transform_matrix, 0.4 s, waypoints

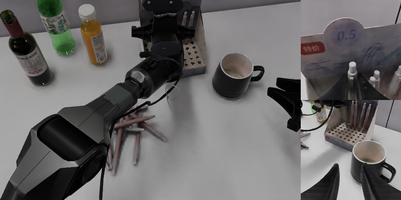R 306 -267 170, 74 57 -36, 61 -79 0, 25. L 554 -63 142, 91 -10 -41, -12 -99 -3, 9. Camera 13 38 697, 49 -7 -87, -13 -99 0
right matrix: 0.283 0.612 0.738 0.306 0.214 -0.791 0.573 -0.267 0.935 -0.004 -0.355 0.170; gripper: 0.025
left matrix: 0.405 -0.124 0.906 0.554 -0.076 -0.992 -0.102 -0.063 0.911 -0.028 -0.411 0.142; gripper: 0.009

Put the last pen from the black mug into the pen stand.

right matrix: 0.284 0.613 0.737 0.306 0.215 -0.790 0.574 -0.267 0.935 -0.005 -0.356 0.170
left matrix: 0.411 -0.135 0.902 0.553 -0.078 -0.991 -0.113 -0.063 0.908 -0.024 -0.417 0.137; gripper: 0.000
